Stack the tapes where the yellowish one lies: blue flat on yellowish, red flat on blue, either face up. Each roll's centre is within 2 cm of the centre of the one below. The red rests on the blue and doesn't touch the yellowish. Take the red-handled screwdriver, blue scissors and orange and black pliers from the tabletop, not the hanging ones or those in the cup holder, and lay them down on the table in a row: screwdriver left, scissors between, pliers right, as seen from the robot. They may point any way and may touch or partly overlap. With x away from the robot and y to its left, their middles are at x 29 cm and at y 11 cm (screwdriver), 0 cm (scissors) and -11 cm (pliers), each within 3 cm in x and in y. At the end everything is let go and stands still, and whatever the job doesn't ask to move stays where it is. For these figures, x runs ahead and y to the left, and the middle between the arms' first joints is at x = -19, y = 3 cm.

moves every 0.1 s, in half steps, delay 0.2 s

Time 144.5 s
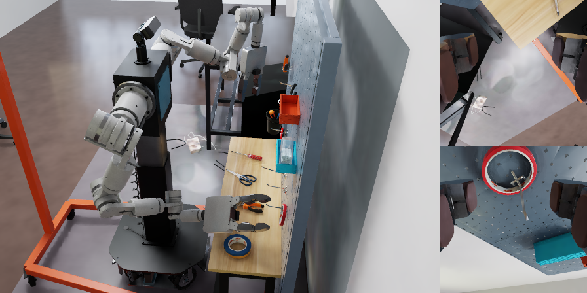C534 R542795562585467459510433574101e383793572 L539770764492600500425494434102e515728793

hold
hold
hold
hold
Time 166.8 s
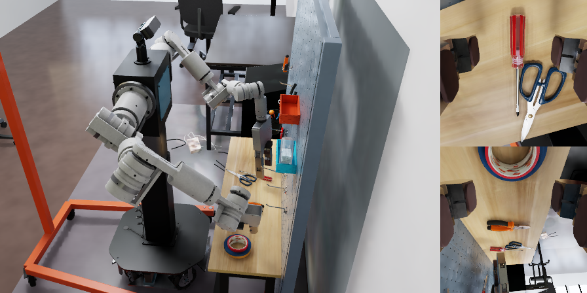C534 R515810556505585552402493520101e440674487 L555827672511599494452500412100e506749744

hold
hold
hold
hold
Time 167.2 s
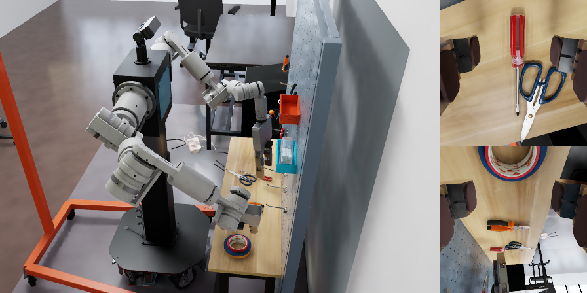C534 R515810556505585552402493520101e440674487 L555827672511599494452500412102e506749744

hold
hold
hold
hold
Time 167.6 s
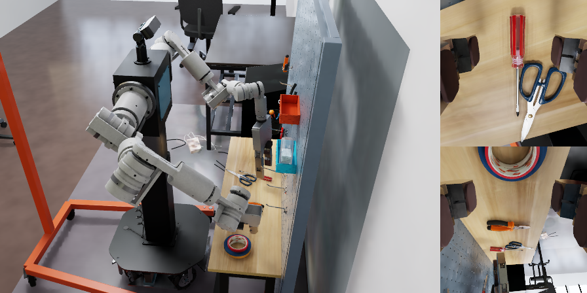C534 R515810556505585552402493520101e440674487 L555827672511599494452500412101e506749744

hold
hold
hold
hold
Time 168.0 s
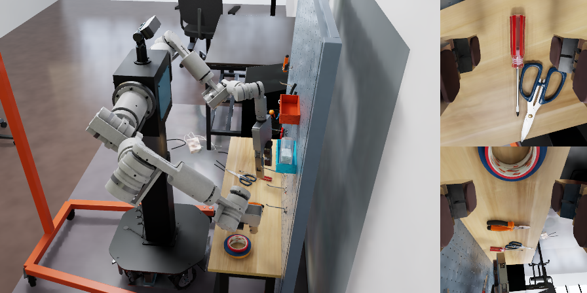C534 R515810556505585552402493520101e440674487 L555827672511599494452500412102e506749744

hold
hold
hold
hold
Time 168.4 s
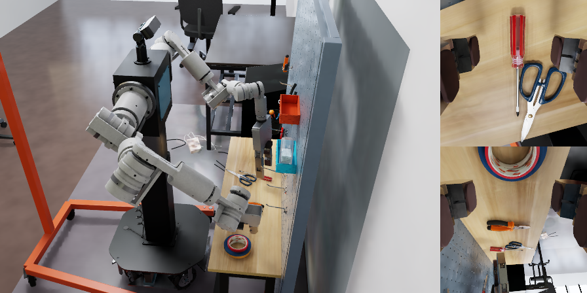C534 R515810556505585552402493520101e440674487 L555827672511599494452500412100e506749744

hold
hold
hold
hold
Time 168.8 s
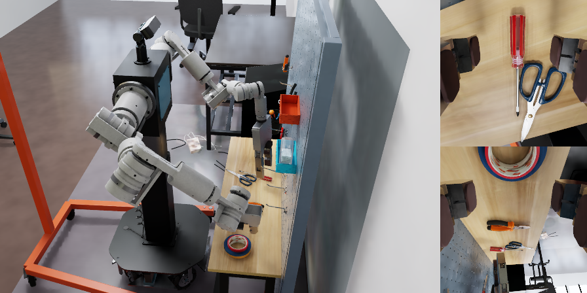C534 R515810556505585552402493520101e440674487 L555827672511599494452500412102e506749744

hold
hold
hold
hold
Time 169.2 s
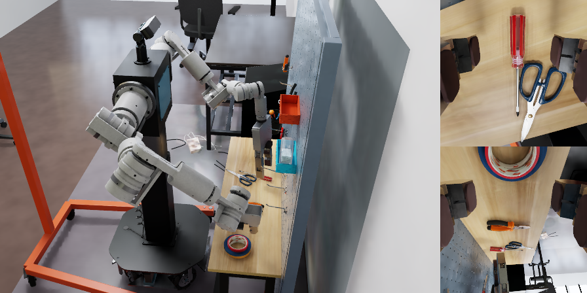C534 R515810556505585552402493520101e440674487 L555827672511599494452500412100e506749744

hold
hold
hold
hold
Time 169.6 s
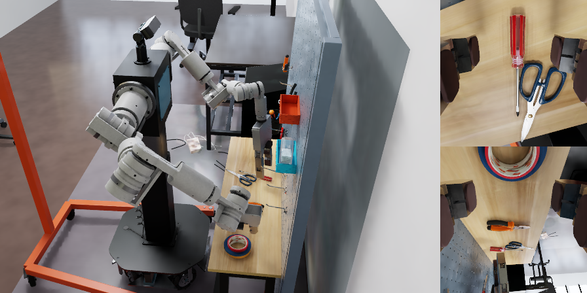C534 R515810556505585552402493520101e440674487 L555826672511599494452500412102e506749744

hold
hold
hold
hold
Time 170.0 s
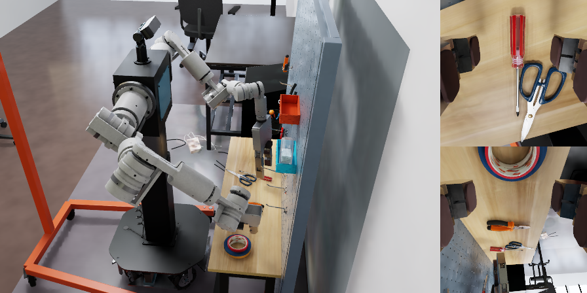C534 R515810556505585552402493520101e440674487 L555826672511599494452500412101e506749744

hold
hold
hold
hold
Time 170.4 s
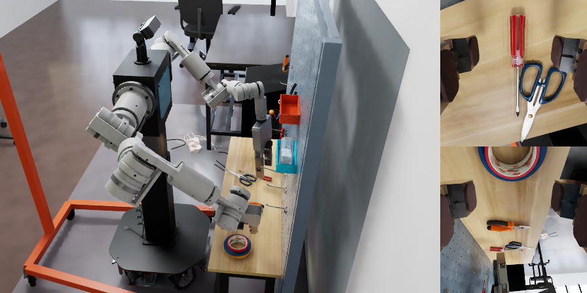C534 R515810556505585552402493520101e440674487 L555826672511599494452500412101e506749744

hold
hold
hold
hold
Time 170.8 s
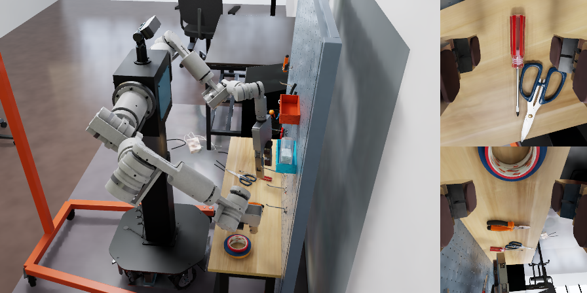C534 R515810556505585552402493520101e440674487 L555826672511599494452500412102e506749744

hold
hold
hold
hold
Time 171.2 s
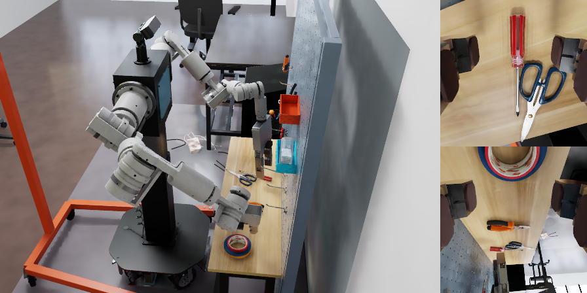C534 R515810556505585552402493520101e440674487 L555826672511599494452500412101e506749744

hold
hold
hold
hold
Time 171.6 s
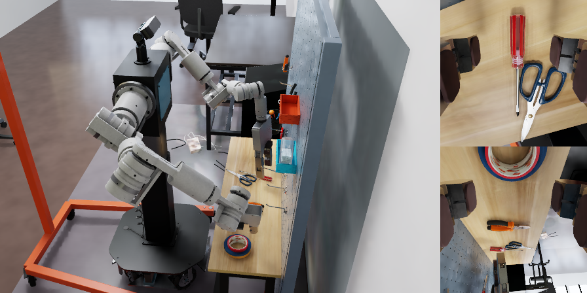C534 R515810556505585552402493520101e440674487 L555826672511599494452500412102e506749744

hold
hold
hold
hold
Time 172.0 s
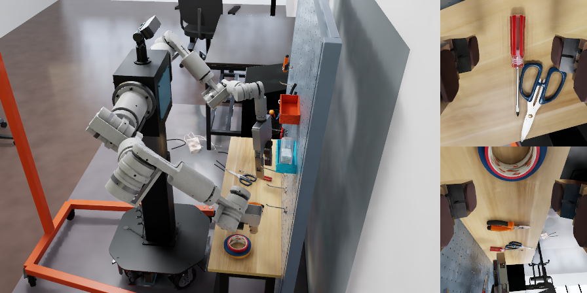C534 R515810556505585552402493520101e440674487 L555826672511599494452500412100e506749744

hold
hold
hold
hold
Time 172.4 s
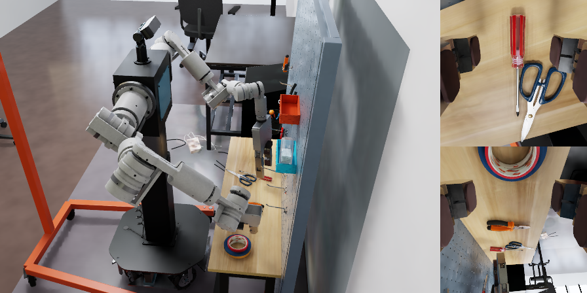C534 R515810556505585552402493520101e440674487 L555826672511599494452500412102e506749744

hold
hold
hold
hold
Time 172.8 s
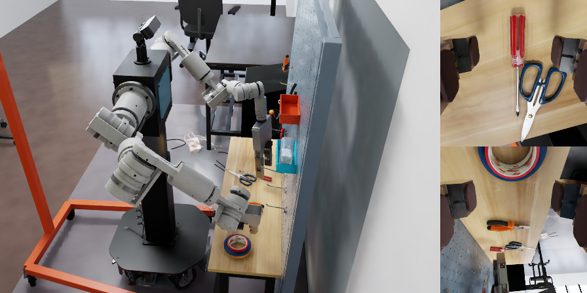C534 R515810556505585552402493520101e440674487 L555826672511599494452500412100e506749744

hold
hold
hold
hold
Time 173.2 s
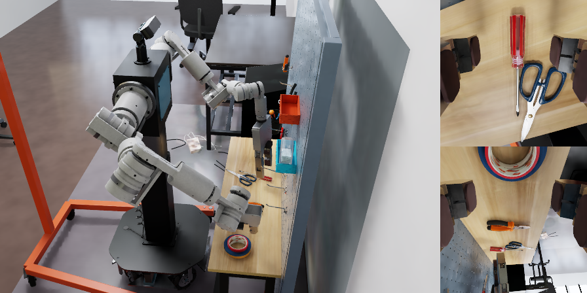C534 R515810556505585552402493520101e440674487 L555826672511599494452500412102e506749744

L487500496498504498488
L477500493498506498490
L471502494498508496500
L473502491498508496500
